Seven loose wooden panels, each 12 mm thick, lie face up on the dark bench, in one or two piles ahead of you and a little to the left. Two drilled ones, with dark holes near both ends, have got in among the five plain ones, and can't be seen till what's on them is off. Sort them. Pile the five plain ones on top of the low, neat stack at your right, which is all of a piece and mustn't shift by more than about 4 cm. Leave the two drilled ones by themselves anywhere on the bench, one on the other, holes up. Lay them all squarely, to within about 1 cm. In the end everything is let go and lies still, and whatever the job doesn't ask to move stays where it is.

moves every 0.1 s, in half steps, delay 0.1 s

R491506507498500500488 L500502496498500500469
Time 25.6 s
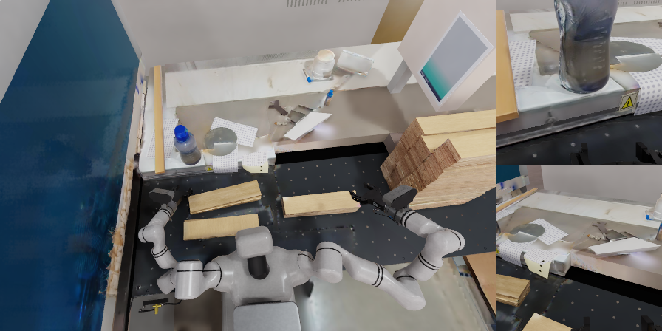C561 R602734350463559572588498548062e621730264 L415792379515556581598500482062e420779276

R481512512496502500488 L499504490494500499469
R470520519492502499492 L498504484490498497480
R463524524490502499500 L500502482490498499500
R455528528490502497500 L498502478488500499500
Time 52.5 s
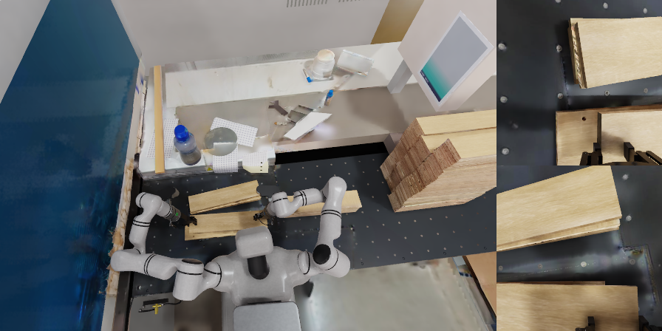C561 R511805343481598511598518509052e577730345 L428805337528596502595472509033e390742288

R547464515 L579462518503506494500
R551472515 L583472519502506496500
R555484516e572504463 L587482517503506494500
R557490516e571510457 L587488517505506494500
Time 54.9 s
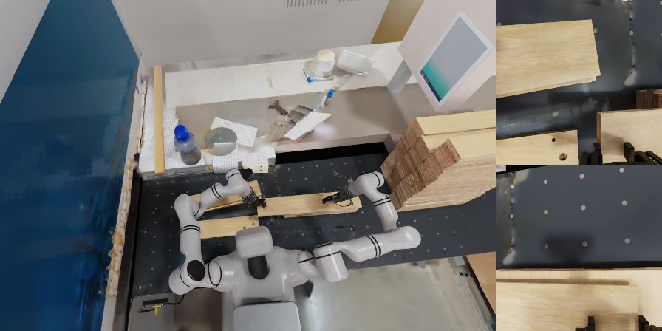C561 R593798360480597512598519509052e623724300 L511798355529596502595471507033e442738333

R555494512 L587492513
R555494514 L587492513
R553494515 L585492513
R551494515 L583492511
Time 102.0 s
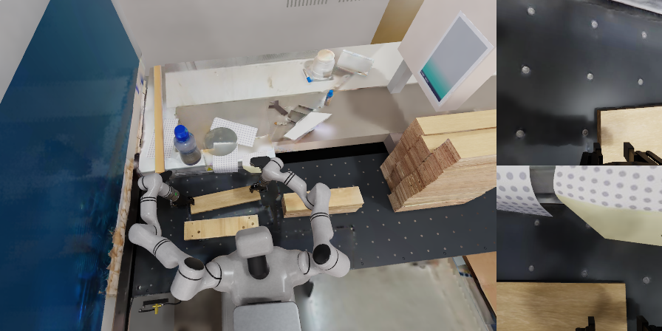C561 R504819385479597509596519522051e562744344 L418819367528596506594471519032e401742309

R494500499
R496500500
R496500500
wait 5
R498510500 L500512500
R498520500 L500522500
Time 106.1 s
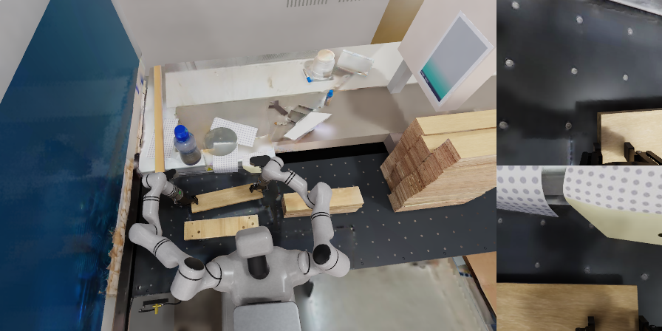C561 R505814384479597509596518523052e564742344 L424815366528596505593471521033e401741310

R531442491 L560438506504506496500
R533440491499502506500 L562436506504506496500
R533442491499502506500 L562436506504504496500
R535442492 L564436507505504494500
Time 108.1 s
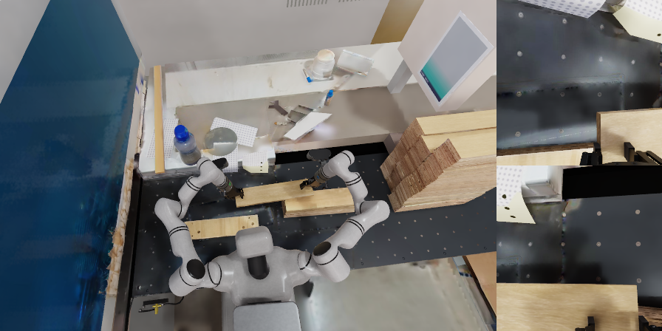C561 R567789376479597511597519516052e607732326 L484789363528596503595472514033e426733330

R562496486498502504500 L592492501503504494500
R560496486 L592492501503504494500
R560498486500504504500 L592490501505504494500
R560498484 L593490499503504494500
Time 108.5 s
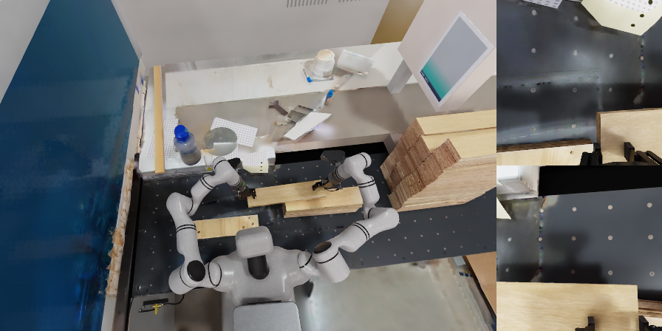C561 R581788374480597511597519515052e613731320 L499789363528596503595472513033e437731333

R560498486 L593490499503504494500
R560496488500502504500 L591492499503504494500
R560496486 L591492499503504494500
R560496486498504504500 L593492499503504494500
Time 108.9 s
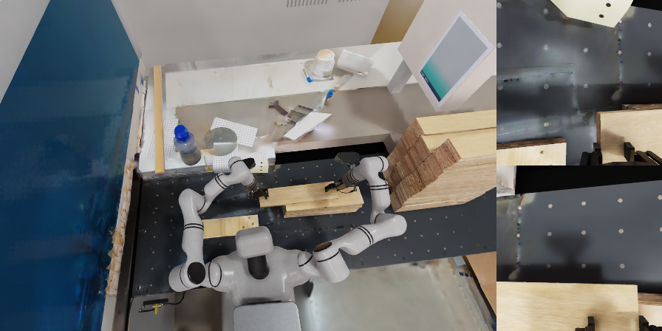C561 R596788372480597512597519513052e617729314 L513789362528596502595472511033e448729335

R560496486 L593492499503504494500
R560496486 L591492499503504494500
R560496486500502504500 L591490497503502494500
R554496487 L587492499503502494500
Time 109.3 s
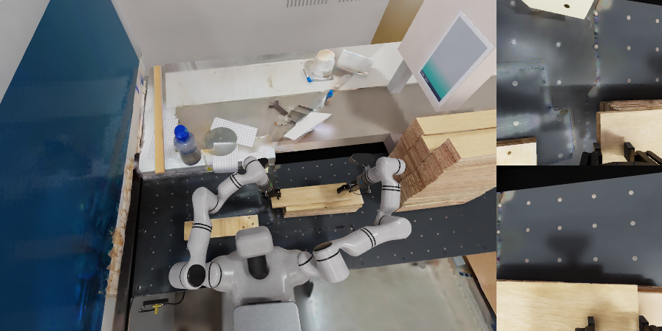C561 R610788369480597511597519512052e618726311 L527789362528596502595472509033e461725334

R547496489500504504500 L581492498503504494500
R539500490 L570494499503502494500
R533502491 L564496499503502494500
R513502495 L544496499503502494500
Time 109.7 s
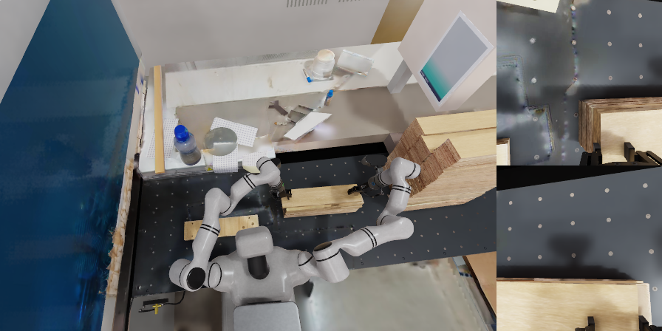C561 R622789368480597512598519510052e619723311 L539789361528596502596472508033e472722331

R500508496 L534502499
R498514496 L530510501
R495518493 L528512501
R489518493 L522510502
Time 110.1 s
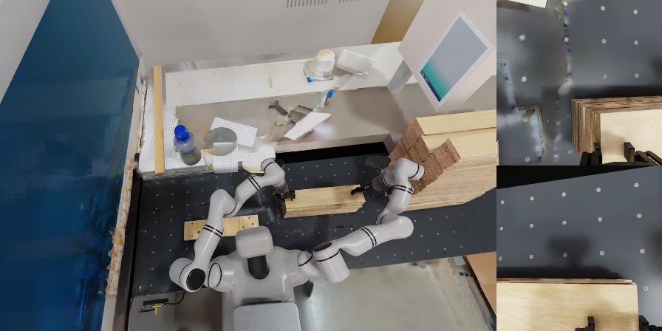C561 R625790368480597513598519510052e619723311 L542791361528596502596472508033e476722329

R492510495 L512502503500500496500
R498504496498500502500 L506496503500500498500
R500500498 L500494502
R500500498 L500494502
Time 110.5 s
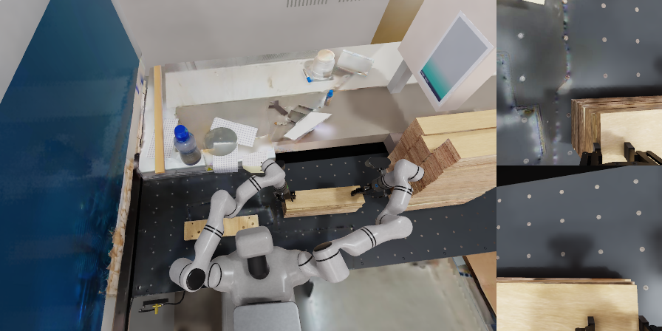C561 R625792368480597512598519509052e618724312 L543793361528596502596471507033e477722329

R504498496 L496494504
R510496497 L492492503
R513494495 L487492505
R511496495 L489496505
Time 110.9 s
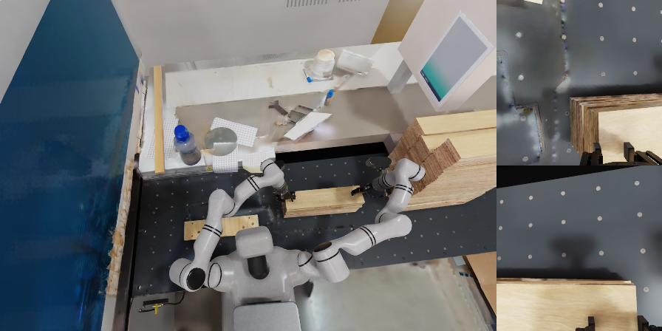C561 R626792368478597513597520510052e618723313 L542791360530595502595470507032e475723330

R507500493 L493500505
R505502492 L495502506
R505502492 L495502506
R507502493 L495500506
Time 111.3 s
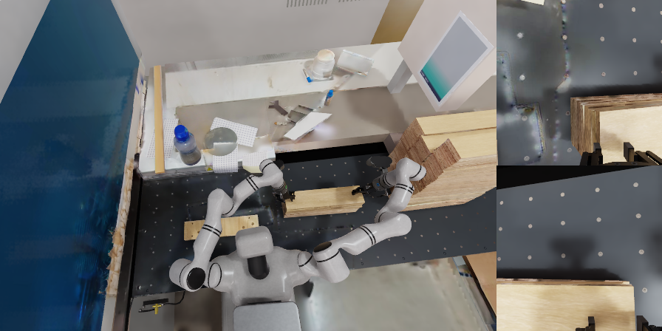C561 R626791368479597513597520510052e617723313 L542791360530595502595470507032e474723330

R507502493 L495500506
R505500492 L495500506
L496500504
hold
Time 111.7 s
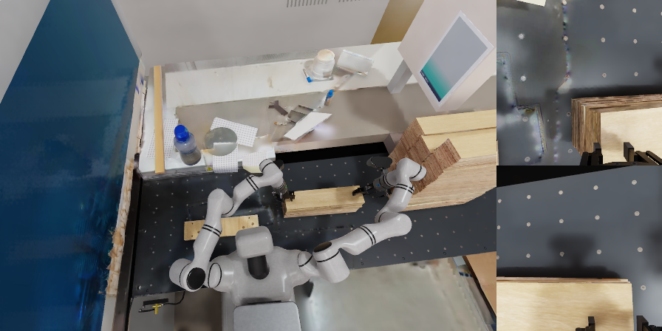C561 R627791368479597512598520510052e617723313 L542791361530595502595470507032e474723330

hold
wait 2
R500486500 L500486500
R500472500 L500472500
R500452498502498498511 L496452498500500500530
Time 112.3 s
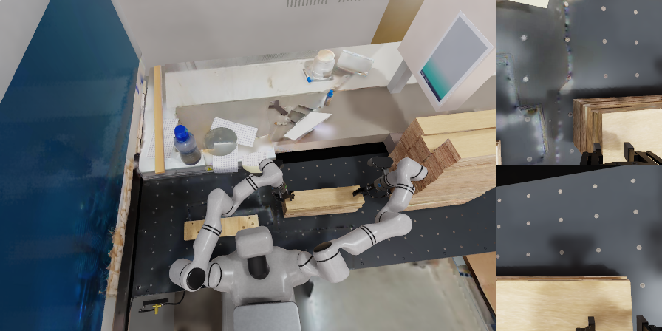C561 R627790367479597512598520509052e618721313 L541790361529596502595471507032e474722330

R501440494500498498511 L490440497500502500530
R502438480500500500508 L474436495502500500520
R503442468 L459440490
R506460464 L459458490
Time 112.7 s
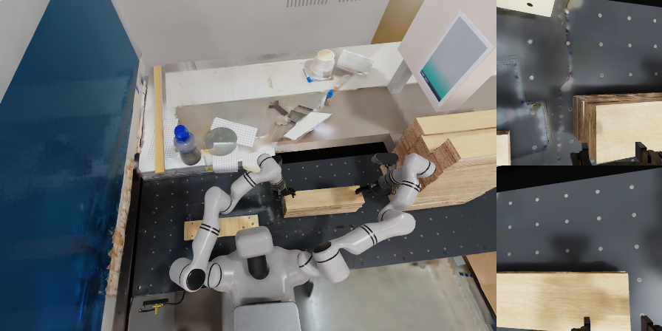C561 R627779364479597512598520510061e618716312 L537779359529596502595471507061e472716331

R507476471 L466476495
R504486478 L474486495
R504488482 L481488494
R501492486 L484488494
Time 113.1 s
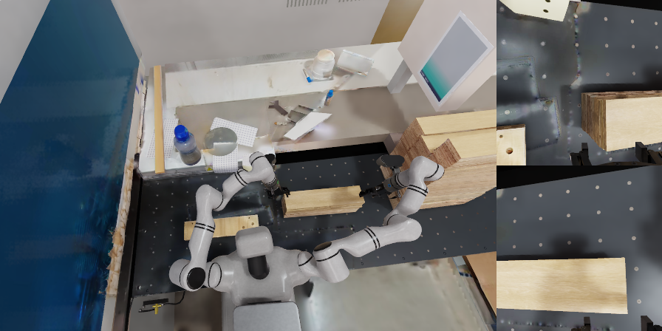C561 R628774359479597512598520510061e620713307 L531774358529596503596471507061e465716333

R501494490e506488481 L490492497
R501494492e504486482 L490492497
R505492492 L490492495
R503492490 L490492497
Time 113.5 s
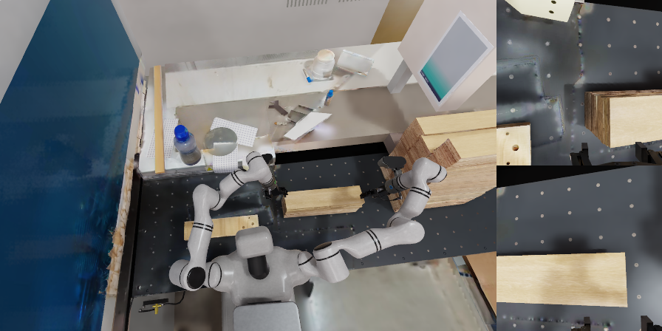C561 R628772356479597512598520510061e620711305 L528772357529596503596471507061e463716333

R501494490 L490494497
R500496496 L494496497
hold
hold
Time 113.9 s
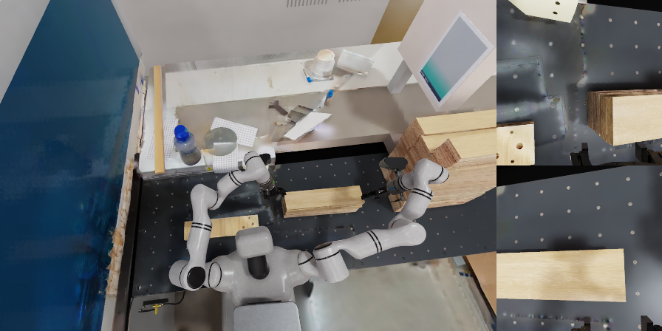C561 R628772355479597512598520509061e621711303 L526771357529596503596471507061e461716334

hold
hold
hold
hold
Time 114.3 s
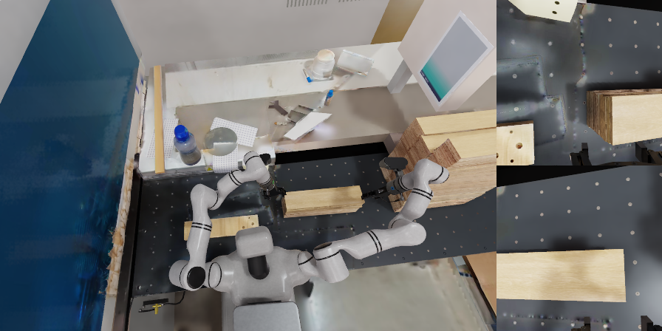C561 R628772355479597512598520509061e621711303 L527771357529596503595471507061e461716334

hold
hold
hold
hold
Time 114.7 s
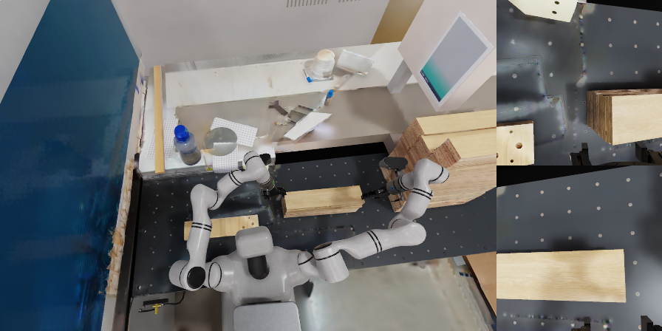C561 R628771355479597512598520510061e621711303 L527771357529596503595471507061e461716334

hold
hold
hold
hold
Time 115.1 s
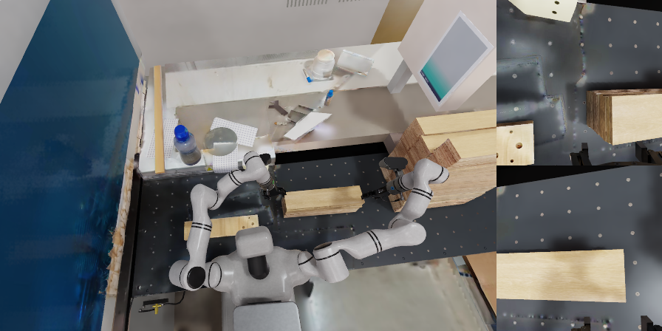C561 R628772355479597512598520510061e621711303 L527771357529596503595471507061e461716334

done
